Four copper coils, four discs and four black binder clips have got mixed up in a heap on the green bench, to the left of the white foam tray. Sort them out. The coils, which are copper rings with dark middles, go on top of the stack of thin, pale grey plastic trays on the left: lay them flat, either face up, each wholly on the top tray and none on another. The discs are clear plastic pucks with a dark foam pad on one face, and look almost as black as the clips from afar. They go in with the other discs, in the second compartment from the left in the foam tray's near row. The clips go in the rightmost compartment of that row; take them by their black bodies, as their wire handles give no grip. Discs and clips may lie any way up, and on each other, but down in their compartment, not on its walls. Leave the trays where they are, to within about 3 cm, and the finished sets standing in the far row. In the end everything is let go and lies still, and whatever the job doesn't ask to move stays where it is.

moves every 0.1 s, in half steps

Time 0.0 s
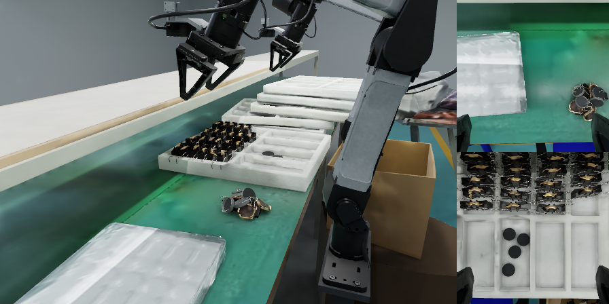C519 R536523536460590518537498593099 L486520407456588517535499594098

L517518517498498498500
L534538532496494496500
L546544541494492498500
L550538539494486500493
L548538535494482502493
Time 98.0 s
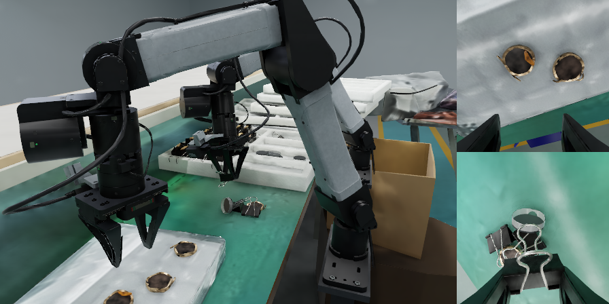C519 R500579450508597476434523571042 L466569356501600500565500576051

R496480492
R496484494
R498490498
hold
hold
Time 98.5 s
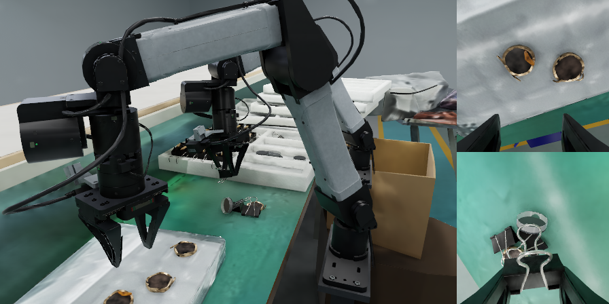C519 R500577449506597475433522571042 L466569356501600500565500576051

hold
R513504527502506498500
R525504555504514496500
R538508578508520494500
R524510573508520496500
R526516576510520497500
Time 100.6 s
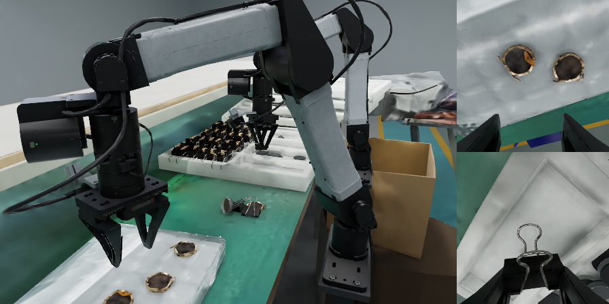C519 R524577501500599489474510596042 L466569356501600500565500576051

R538520566508516494500
R544522571506518494500
R549522583506522494500
R539520560506514494500
R539522558506514494500
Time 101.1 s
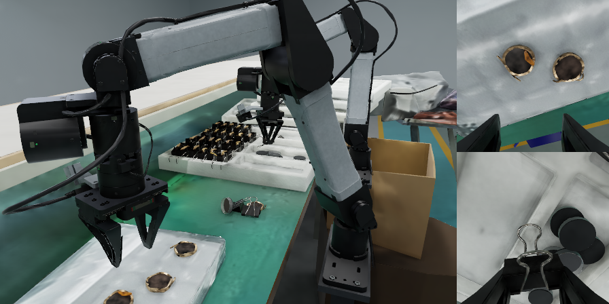C519 R530577514498600494487506599042 L466569356501600500565500576051

R542522564504516496500
R552522579504522496500
R539520556504514494500
R539522554504512494500
R545522563504516494500
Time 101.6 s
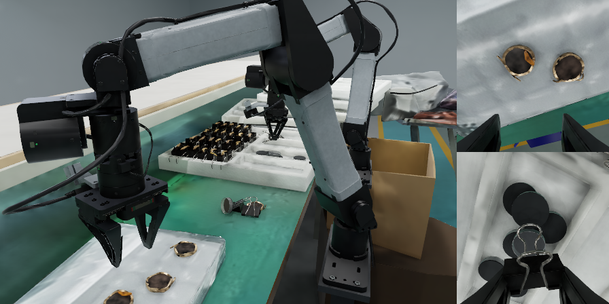C519 R536577528496600497499503600042 L466569356501600500565500576051

R552522575504520496500
R541520552502514496500
R535520554502512496500
R532518564502514498500
R536516578502518498500
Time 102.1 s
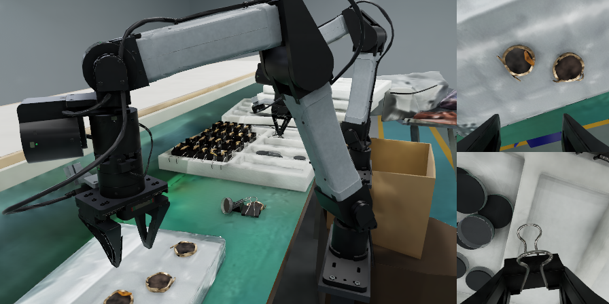C519 R542577540494600501511499599042 L466569356501600500565500576051

R527516562502514498500
R525518563502514498500
R532522570500516498500
R540524580500520498500
R532524564500514496500
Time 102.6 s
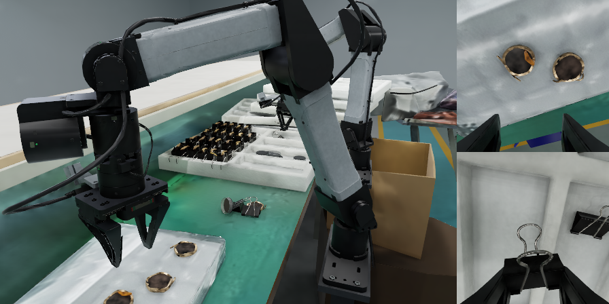C519 R548577555492599506525496597042 L466569356501600500565500576051

R529530562498514500500
R530538568498518502500
R534544572498520504500
R530568540492514500500
R526586509486508497500
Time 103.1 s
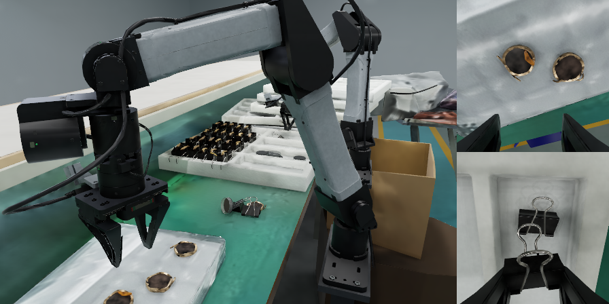C519 R554581569490599512536492593042 L466569356501600500565500576051

R523588487482504495500
R523584475480502495500
R515574479484502497500
R511560481486502499500
R513552479486502497500
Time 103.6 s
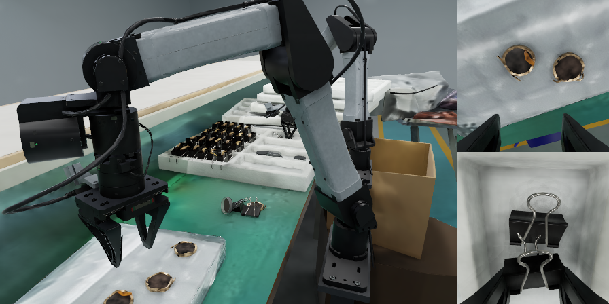C519 R555589569491599510536494593042 L466569356501600500565500576051

R503530488490500499514
R494512498494498502509
R494482498
R496452498
R496418502
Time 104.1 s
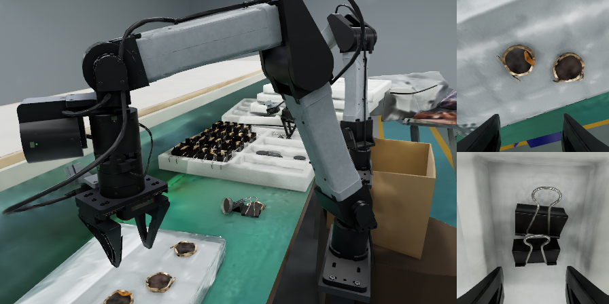C519 R556586568493599507535496593051 L466569356501600500565500576051

R494394506
R491426510504500506500
R492470508
R496506498
R498516494492502500500
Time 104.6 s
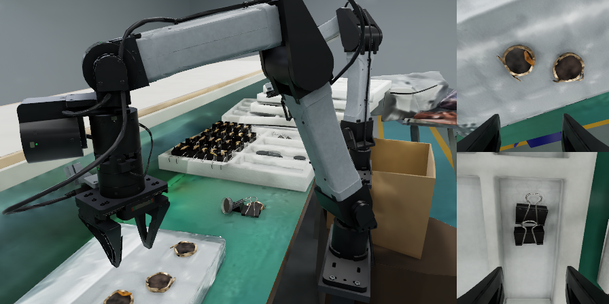C519 R555571570491599511535493593051 L466569356501600500565500576051

R498516496494502500500
R498516496494500500500
R498514496494500500500
R498514496494500500500
R500514496
R500510498
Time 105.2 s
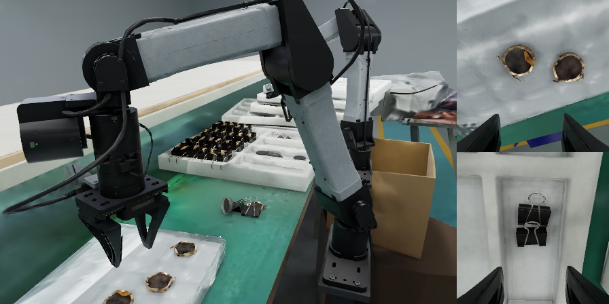C519 R554572569491599509535495594051 L466569356501600500565500576051

R502506498
R502504498
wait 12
R487500473500494500500
R475498447500488498500
R466492426502484498500
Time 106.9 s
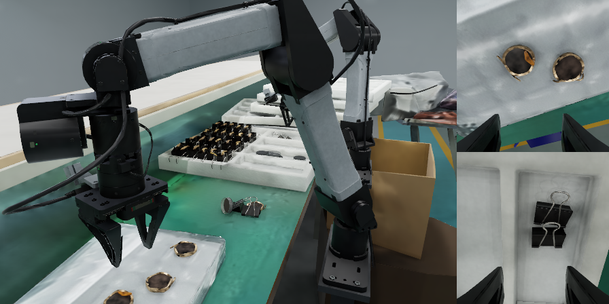C519 R552575563493600504530498595051 L466569356501600500565500576051

R473478450506490500500
R477474451508494500500
R475480443508492498500
R472482428508488498500
R483480453508494498500
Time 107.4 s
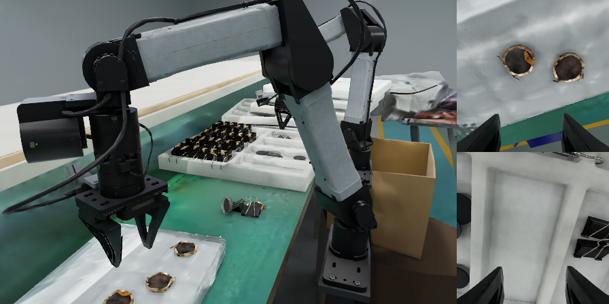C519 R545574549492600503518498598051 L466569356501600500565500576051

R483482453508496498500
R479484445508494496500
R472482430508490498500
R482482455508496500500
R482482455508496500505
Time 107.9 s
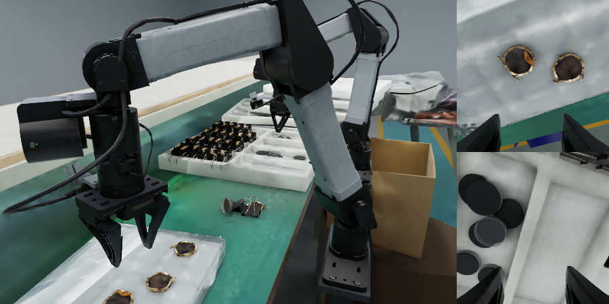C519 R540573536493600503509498600052 L466569356501600500565500576051

R481484447508494498505
R472482430508490498500
R482482455508496500500
R480482457508496500500
R475480451508494500500
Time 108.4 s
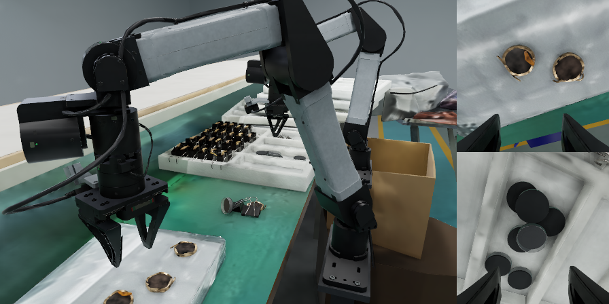C519 R535573523496600502499498600055 L466569356501600500565500576051

R466478434508490502500
R468478460508496504500
R464480460508496504500
R461482452508494502500
R456480435508490502500
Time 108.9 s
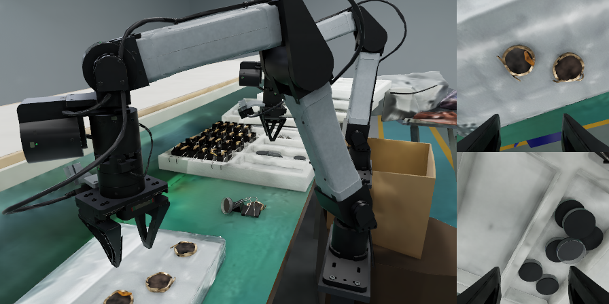C519 R530572509498600502488498599055 L466569356501600500565500576051

R464480458506494504500
R464480458506496504500
R461480450506492504500
R452480433506488504500
R462482456506494504500
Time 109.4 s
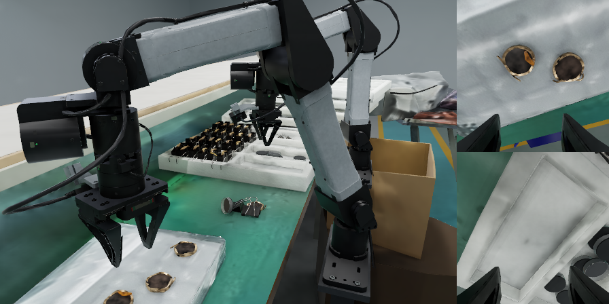C519 R524572496499600502478498598055 L466569356501600500565500576051

R463482454506494504505
R459480446506492504505
R452480429504488506500
R463482452504494506500
R463482452504494506500
